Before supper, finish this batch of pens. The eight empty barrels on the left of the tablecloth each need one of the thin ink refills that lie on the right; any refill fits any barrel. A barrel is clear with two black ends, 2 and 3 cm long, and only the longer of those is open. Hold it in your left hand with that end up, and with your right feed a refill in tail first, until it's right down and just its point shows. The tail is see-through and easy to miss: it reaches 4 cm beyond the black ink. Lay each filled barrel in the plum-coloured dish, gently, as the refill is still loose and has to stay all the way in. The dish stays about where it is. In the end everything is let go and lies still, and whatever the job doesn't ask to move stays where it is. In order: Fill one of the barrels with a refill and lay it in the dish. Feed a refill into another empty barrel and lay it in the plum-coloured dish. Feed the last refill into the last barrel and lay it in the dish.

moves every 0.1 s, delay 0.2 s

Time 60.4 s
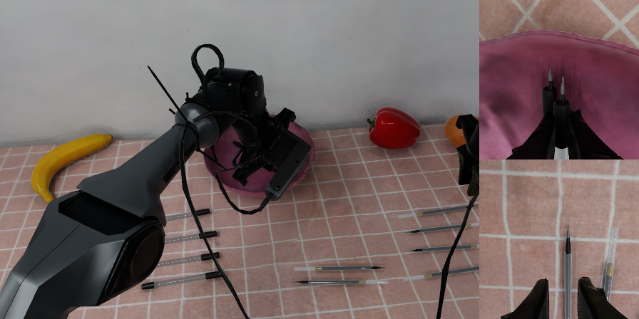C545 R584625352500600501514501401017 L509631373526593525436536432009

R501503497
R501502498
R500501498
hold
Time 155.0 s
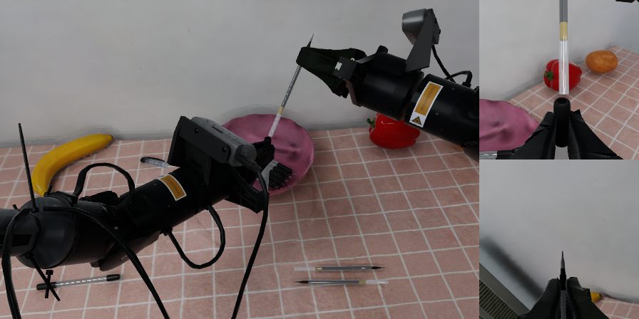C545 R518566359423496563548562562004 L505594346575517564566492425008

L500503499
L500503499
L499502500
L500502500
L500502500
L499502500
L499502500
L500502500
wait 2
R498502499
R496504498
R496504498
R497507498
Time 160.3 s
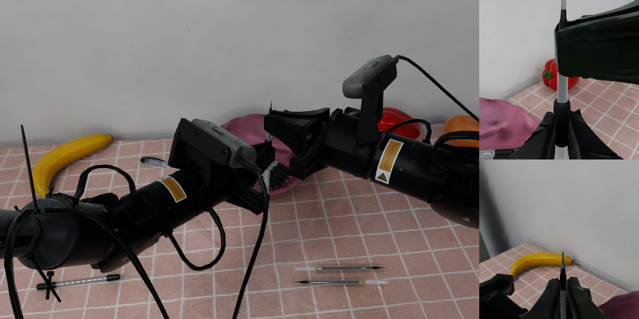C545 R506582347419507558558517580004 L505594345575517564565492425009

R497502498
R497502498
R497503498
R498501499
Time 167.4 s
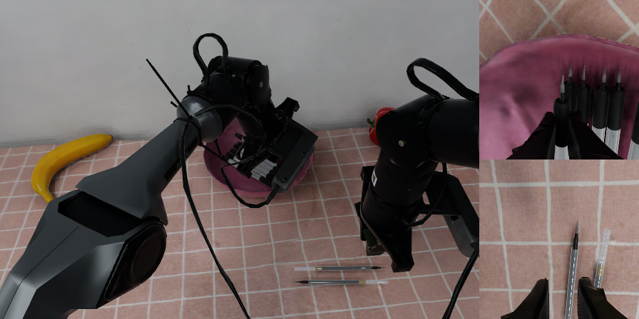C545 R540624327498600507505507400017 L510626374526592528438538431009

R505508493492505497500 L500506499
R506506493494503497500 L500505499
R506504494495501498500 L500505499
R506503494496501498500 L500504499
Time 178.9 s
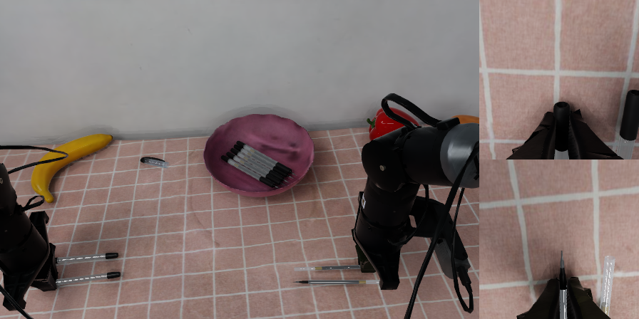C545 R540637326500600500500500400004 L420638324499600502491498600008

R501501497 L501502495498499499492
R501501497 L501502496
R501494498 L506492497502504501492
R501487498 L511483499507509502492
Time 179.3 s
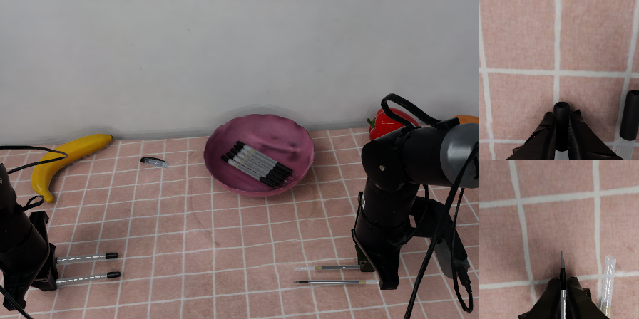C545 R540637326500600500500500400004 L420638324499600502490498599008

R500480499504496500497 L517477502511515504492
R499473504511492502497 L520472511516519505492
R498469509518488504497 L521470518519521506492
R498470512522485504497 L521471520520522507492
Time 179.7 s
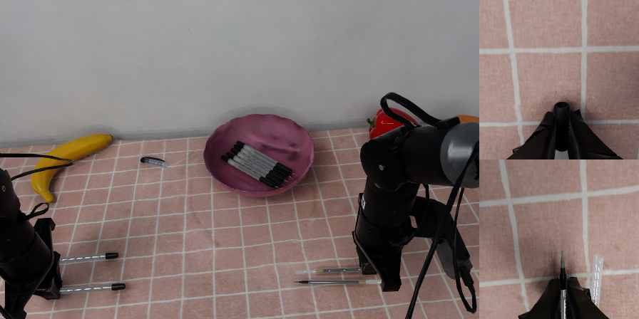C545 R540633324500600502505502400004 L426634320498600507504493600008

R497471516523484504497 L521472519520523507492
R496471517524484504497 L521472519520523506492
R496469517524484504497 L522472519520523506492
R495467518524484504497 L523472520520523506492
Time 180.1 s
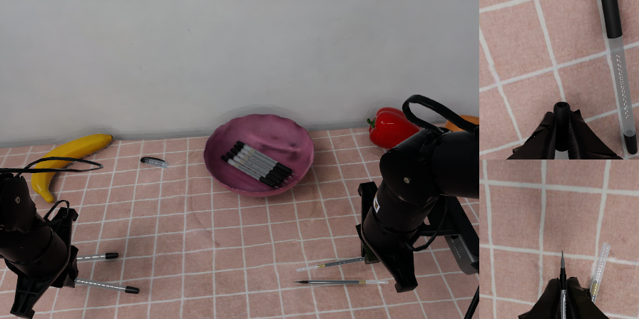C545 R540628326496598520519521404004 L432630322496598521525481595008

R494465519524484504497 L524472520520523506492
R494463519525484504497 L525472519520523505492
R494461520525484504497 L526471519520523505492
R493460520525484504497 L528471519520523505492
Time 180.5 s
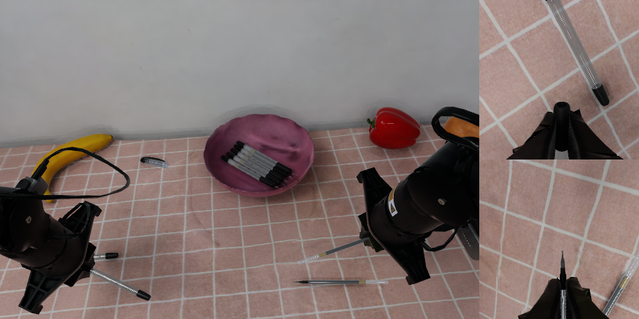C545 R539620330487591540533542416004 L439626324498594535548470582008

R493458521526484504497 L529470519521523504492
R494457522526485503497 L530469519521524504492
R495455522526486503497 L532468519521524504492
R494454522526486503497 L534468519521523504492
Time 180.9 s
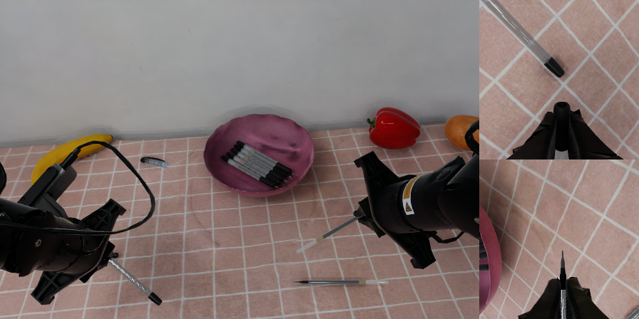C545 R537612335476579557545561435004 L447622327504587549567462563008

R494452522527486503497 L535467519522523503492
R493451522527486502497 L536466518522523502492
R493450522527486502497 L538466518522523501492
R493450521527486501497 L539465517522523502492
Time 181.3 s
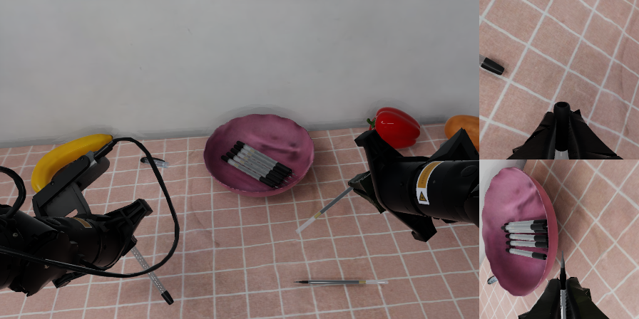C545 R534602341465563570552575459004 L456618330513579560582458538008

R493450520527487502497 L540464517522523502492
R492449519527487501497 L540465516522523502492
R492449519527487501497 L541466515522522502492
R492450520527486500497 L542467515522522502492
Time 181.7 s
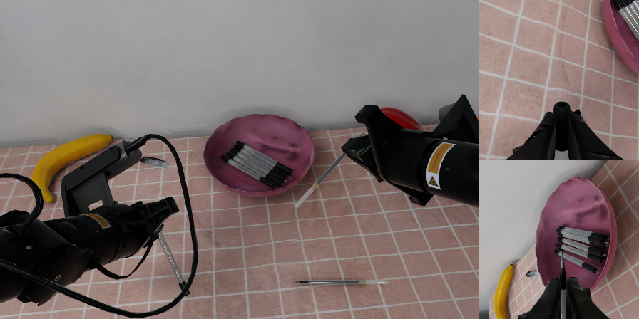C545 R532591347454544577555582486004 L467612333526569568589456511008

R491450520527486500497 L542468515523522502492
R491451519528486500497 L543466516523521500492
R490451518528486500497 L543464517524521500492
R490451517528486499497 L544463517525521500492
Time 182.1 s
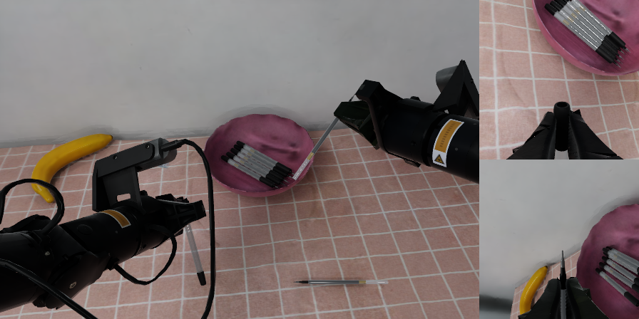C545 R529581354442526577556582515004 L477609336539558571590460483008

R489451516528486499497 L543463516525521500492
R488451516528486500497 L542463515525521499492
R493462510520490501497 L531467511519515498492
R491467507517491501497 L530468509520514498492
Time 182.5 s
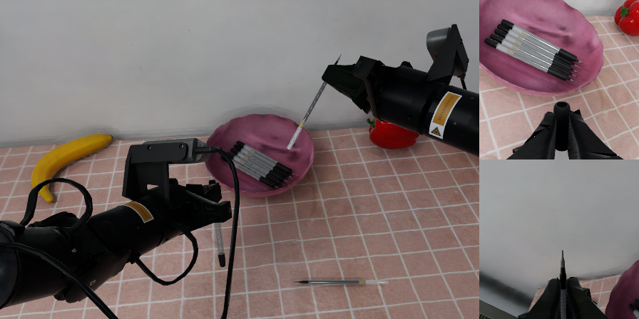C545 R525571360431507572552574543004 L488605340553546571585469457008

R490471506516492501497 L529469510520514498492
R492473505514493501497 L527470509519513498492
R494481499511496501497 L525469508519512497492
R496487494508498501497 L522470507518511497492
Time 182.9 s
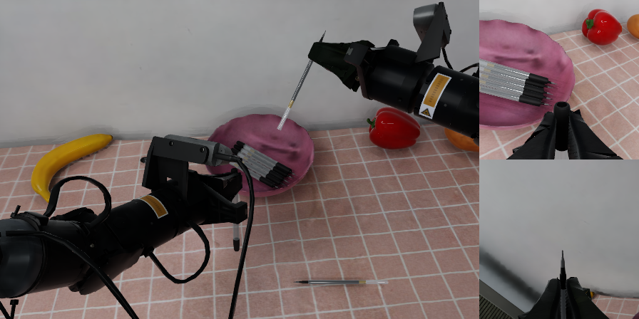C545 R521567363424499566548568556004 L495603342562537569578477442008

R496490493507499501497 L520471507517510497492
R497492493505500502497 L518471507516510497492
R499490494504500502497 L514473506513507496492
R499489495504500502497 L512474506512506496492
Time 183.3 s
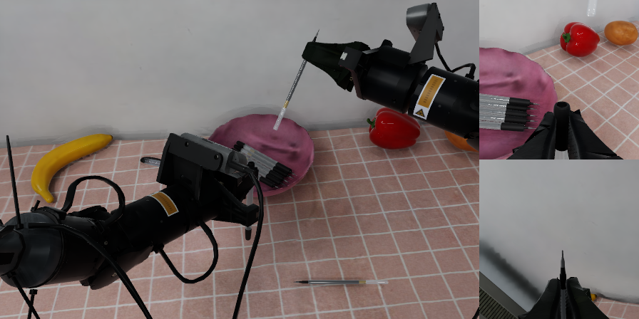C545 R519568362424498565548565559004 L500601343569530566572484432008

R499489495504500503497 L512474507511505496492
R498490494504500503497 L512474508512506496492
R499491494504500503497 L512474507512506496492
R500489495504500503497 L510475505510504496492
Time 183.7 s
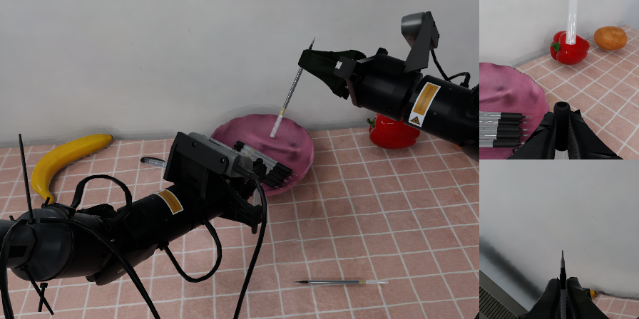C545 R518569361424498565548565559004 L502600344572526565569488428008

R501487497505500503497 L508475504508503496492
R502485498505500503497 L506475504507502496492
R502485498504499502497 L506476504507502496492
R502485498504499502497 L506476503507502496492
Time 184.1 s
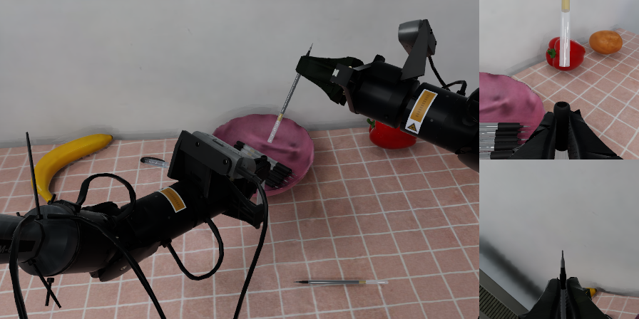C545 R518570361424498565548565559004 L503600344573524564567490427008

R502485498504500503497 L506476503507502496492
R501486498504499502497 L505480503506502497492
R501488498503500501497 L503486501504501498492
R502491499 L502491500
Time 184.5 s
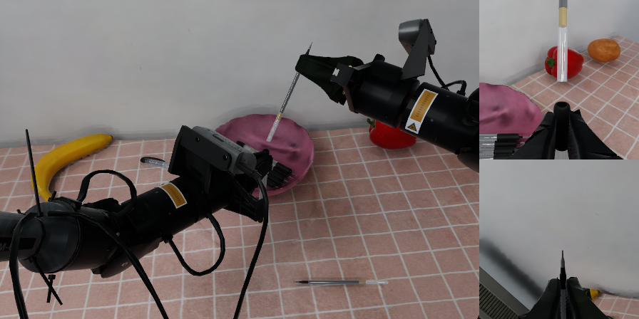C545 R517569360423496564547565560004 L504597345574520564566491426008

R502494500 L500494500
R501497501 L500496500
R501499501 L500497500
R501499501
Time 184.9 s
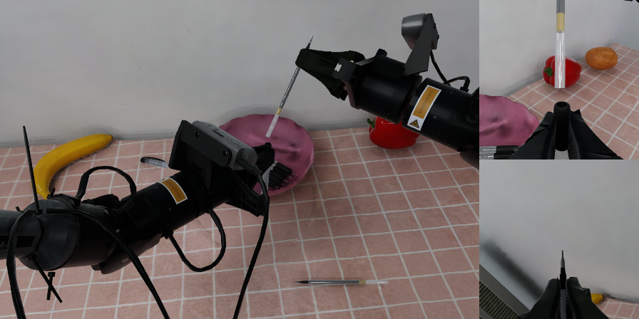C545 R518567360423495564546564561004 L505595345575518564566492425008

hold
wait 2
R499503498
R498505496
R498506495
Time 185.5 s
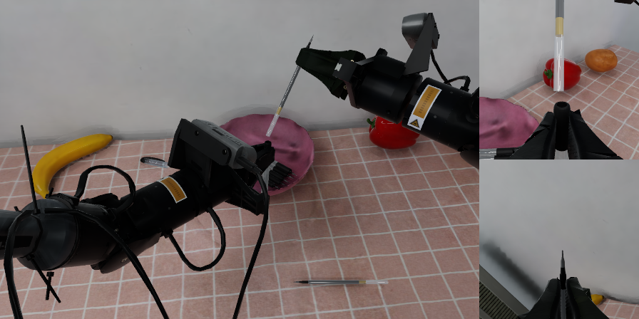C545 R518567360423494564546564561004 L505594345575517564566492425008

R497509495
R497511495
R496510495
R497510496
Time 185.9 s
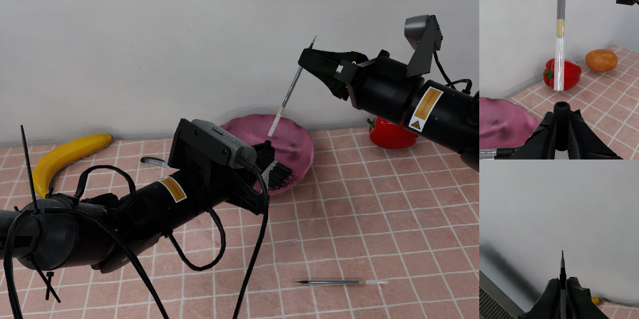C545 R518567360424493565547563561004 L505594346575517564566492425008

R498510498
R499510499
R500510500
R499511500
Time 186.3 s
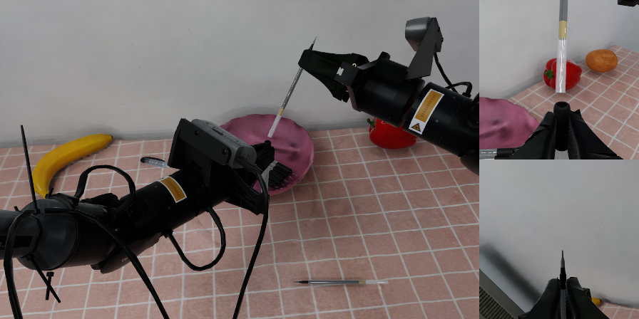C545 R518567359424493565547563562004 L505594346575517564566492425008

R499510500
R498510499
R498509499
R498509499
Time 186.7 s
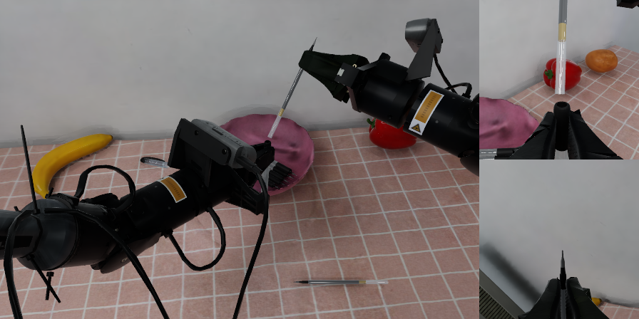C545 R519568359424493565547563562004 L505594346575517564566492425008

R498509499
R499507499
R499506499
R499504499
R499503499
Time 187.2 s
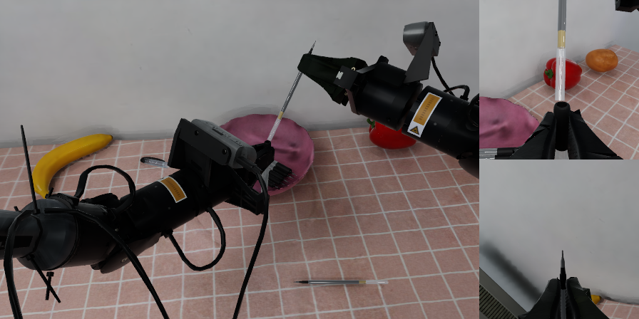C545 R518569359424493564546564562004 L504594346575518564566492425008

R500503499
R500502499
R500502499
R499502499
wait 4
R500498500
R501495501
R502494503
R502492504
R503489505
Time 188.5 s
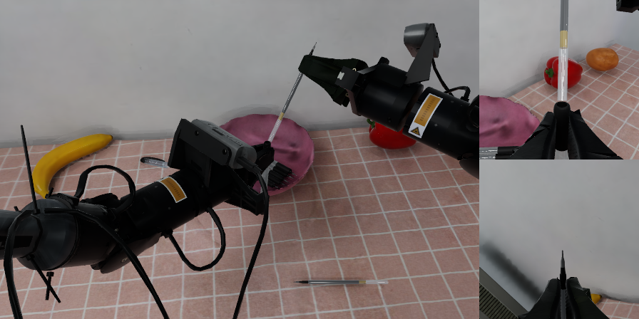C545 R519569359424494564546565561004 L504595346575518564566492425008

R505486506
R508478509
R510470512
R510471511503501501497
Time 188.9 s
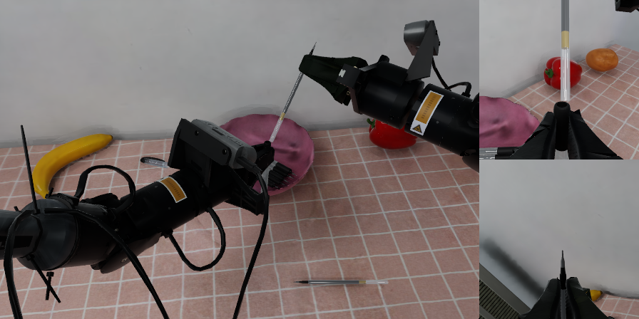C545 R519568360422496563546565560004 L505594346575517564566492425008

R508476509503502501497
R503487503502502501497
R500493500502502501497
R498495498503502501497
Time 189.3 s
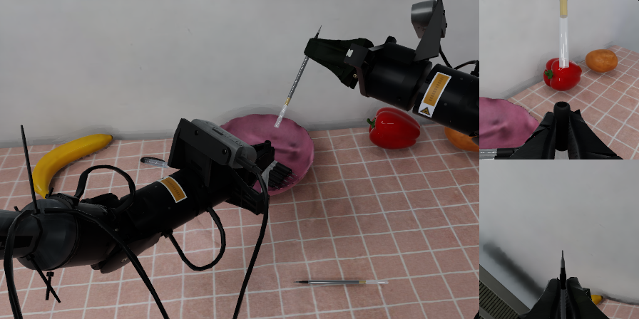C545 R520565362422496563546565561004 L505594346575517564566492425008

R498496497503502501497
R499493498503501501497
R499492499502501502497
R499492498502501502497
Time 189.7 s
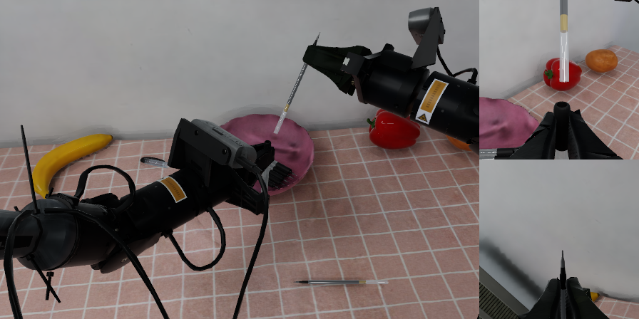C545 R520568361423497564547564560004 L505594346575517564566492425008

R497493497503501502497
R497493497503501502497
R499490499503501503497
R500489500503501503497
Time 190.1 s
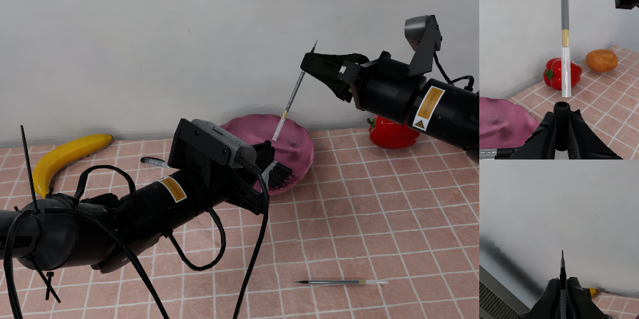C545 R519569360423497564547564560004 L505594346575517564566492425008

R500488501503501503497
R500488501503501502497
R500488501502501502497
R500488501502501503497
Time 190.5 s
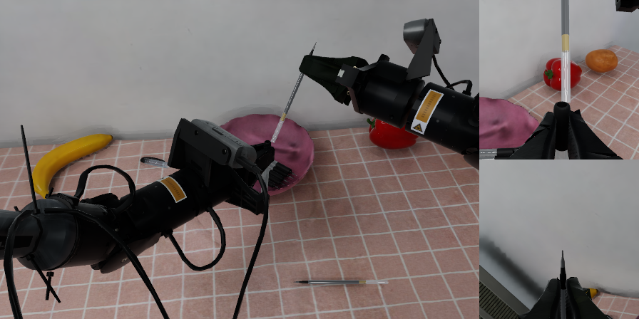C545 R519570360423497564548564560004 L505594346575517564566492425008

R500489501502500502497
R500490500
R500492500
R501494500
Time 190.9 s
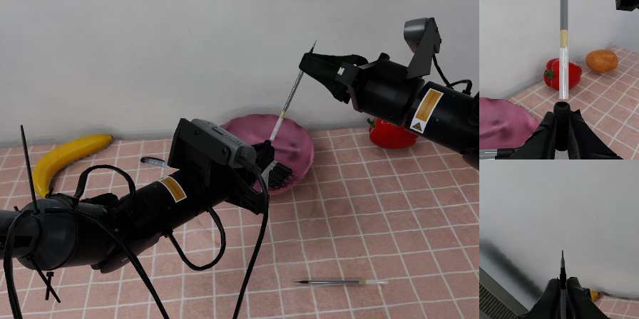C545 R519568360423495564547564561004 L505594346575517564566492425008

R501497501
hold
hold
hold
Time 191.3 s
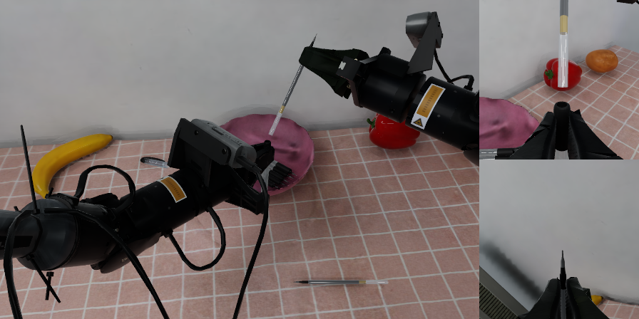C545 R519566360423494564546564561004 L505594346575517564566492425008

hold
hold
hold
R497504497
R495506495
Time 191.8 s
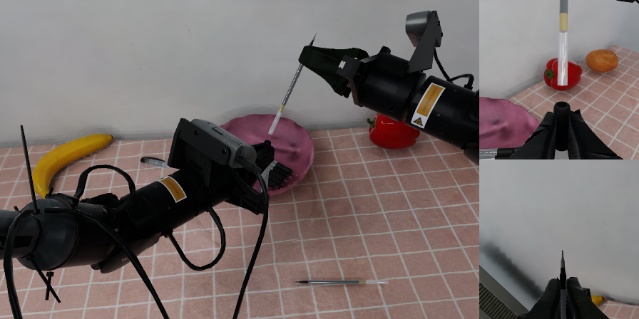C545 R518567360423494564546564561004 L504594346575517564566492425008

R494508494
R496511495
R499512497
R500511498
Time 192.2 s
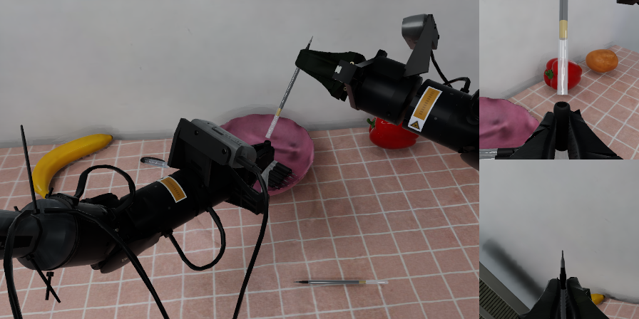C545 R517567358423494563546563563004 L504594346575517564566492425008

R501510500
R502510502
R503510503
R504510504
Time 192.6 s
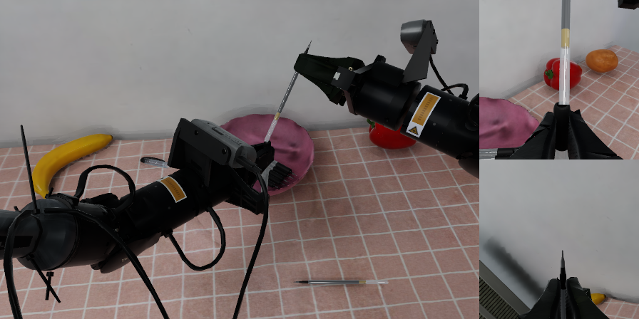C545 R517568358423493563546563563004 L504594346575517564566492425008

R503509503
R503508503
R503508503
R503508503
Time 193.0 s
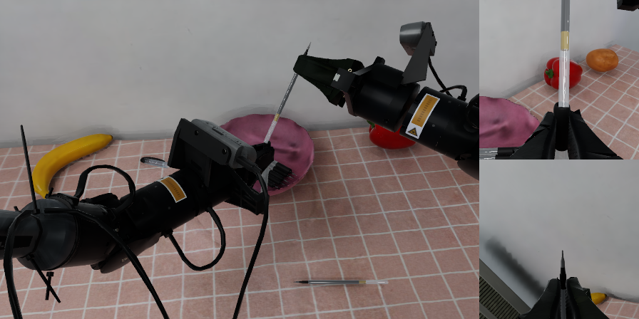C545 R517568358422493563545563563004 L504594346575518564566492425008

R503508503
R503508503
R503508503
R503507502
R502506502
R501505501
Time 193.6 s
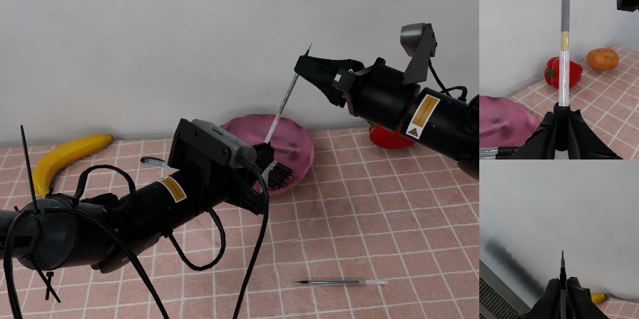C545 R517569358423493563545564563004 L504595346575518564566492425008

R500503500
R500503500
R500502500
R500502500
R500502500
R500502500
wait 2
R495498496504500495507 L500500500500501500507
R490495492508499490500
R487493489512498486500
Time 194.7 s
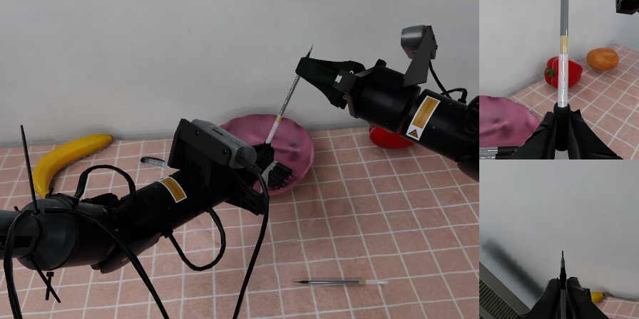C545 R517570358423493563546563562004 L504595346575518564566492425008

R486492488515498483500
R483493487516497482500
R482495487516497481500
R482501487515497482500 L500498501
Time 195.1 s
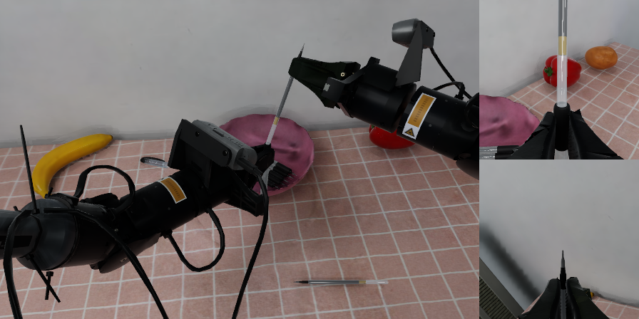C545 R514567355421497562554547570004 L505595345575519563565493425009

R482506487514497482500 L500498501
R485518488510498487500 L500498501
R490528489506499491500
R493529491503499497500
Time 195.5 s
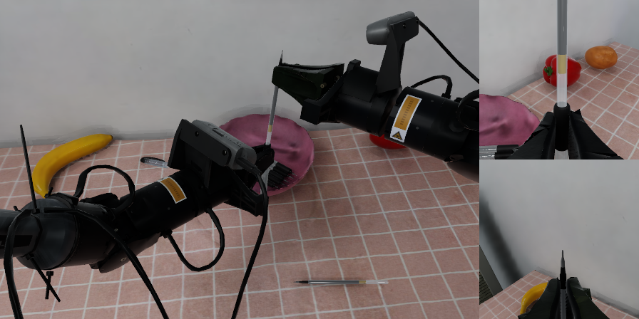C545 R508569351419503559558524578004 L505594346575517563565492425009

R496524494 L499503499
R497515496502499503500 L499503499
R498509497502500504500 L499503500
R498505498501500504500 L499503500
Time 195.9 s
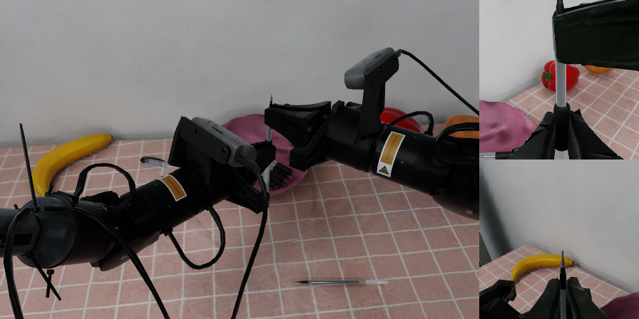C545 R506581348419507558558519579004 L505594346576517563565492424009

R498503498501500504500 L499503500
R498500499501499504500 L499503500
R498500499501499504500 L499502500
R498497499501500504500 L499502500
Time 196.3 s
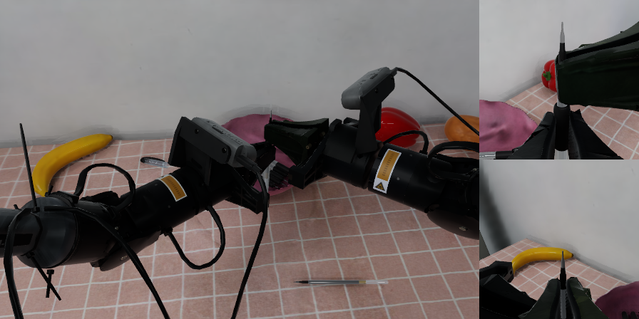C545 R506586347419508558559519579004 L505594346576517563565492424009

R498496499501500504500
R498497499501500504500
R498497499501499504500
R498496499501499504500
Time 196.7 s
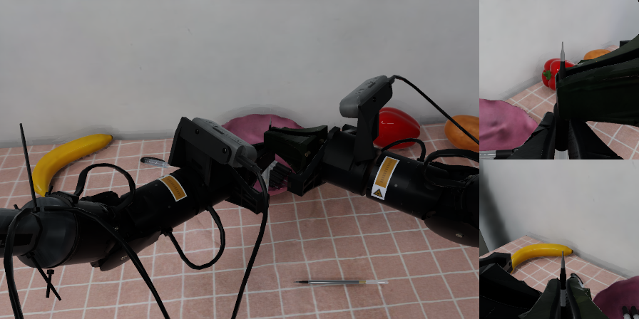C545 R506588347419508559559519579004 L505594346575518563565492425009

R498495499501499504500
R499494500501499503500
R499494500501499503500
R499494500501500503500
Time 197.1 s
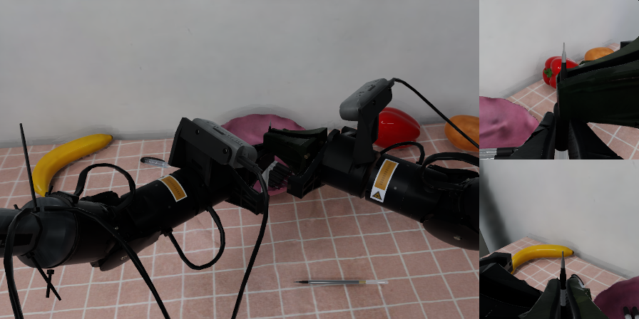C545 R506588347419507558559519579004 L505594346575518563565492425009

R499494500501499503500
R499494500
R499495500
R499495500
R499495500
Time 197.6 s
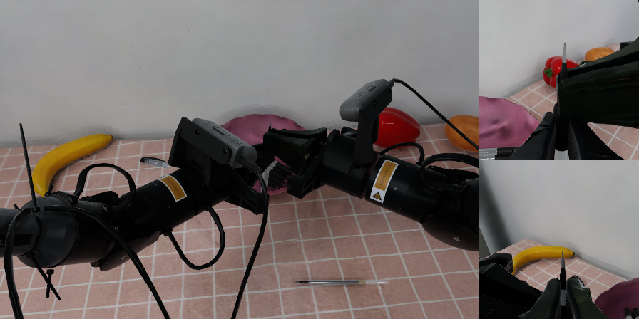C545 R506588347419506558558520579004 L505594346575518563565492425009

R499495500
R499496500
R499496500
R499497500
R499497500
R499497500
R499497500
R499498500
R499498500
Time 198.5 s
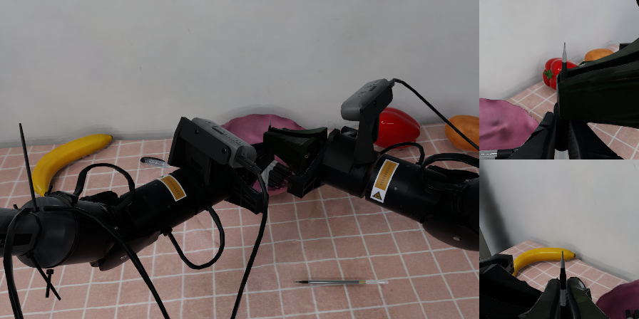C545 R506587347419505558558520579004 L505594346575517563565493425009

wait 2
R500499499500500500514
R500499499500500500514
R500500499500501500508
hold
R501502500
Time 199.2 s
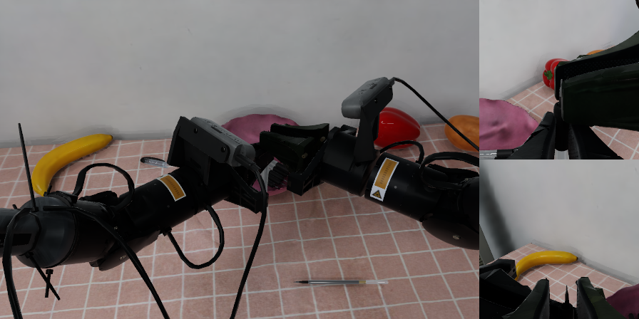C545 R506587347418504558557521579017 L504594346575517563565492425009

R502502501
R506502497
R511502493
R515503490500502495500
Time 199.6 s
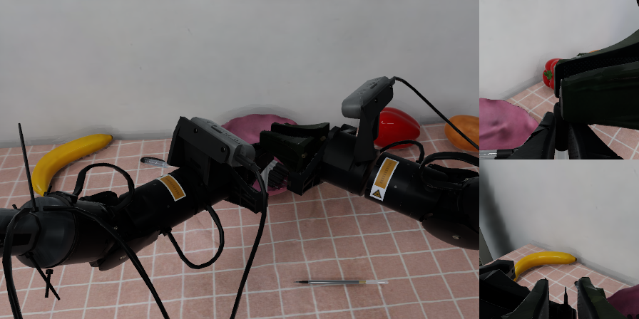C545 R506586346419503558558520579017 L504594346575517563565492425009

R518503489501505491500
R518506489502506485500 L499503500503499506500
R517511490502508481500 L499504501505498512500
R518514491502508479500 L499506502507497518500
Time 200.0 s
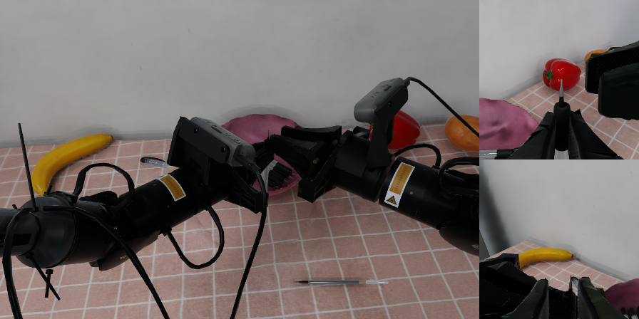C545 R510585342421507561561514578017 L504594346575518564566493425009

R518516490501508478500 L501504503508497521500
R518518488501506478500 L502503505509498522500
R519519487500506478500 L502501508509499523500
R520520486499505477500 L503500510509500523500
